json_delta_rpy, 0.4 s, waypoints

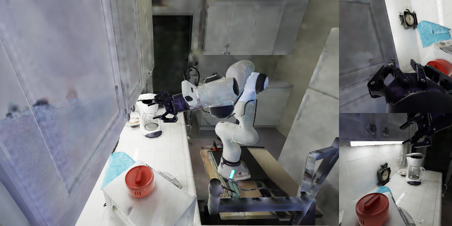R 503 213 700, 88 -27 -38, -33 23 -92, 56. Camera 454 827 999, -3 -89 -45, -100 4 0

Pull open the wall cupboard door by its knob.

{"arm": {"position": {"x": 36.7, "y": 12.7, "z": 28.8}, "rotation": {"roll": -9.0, "pitch": -4.9, "yaw": 4.9}, "grip": 0.64}}
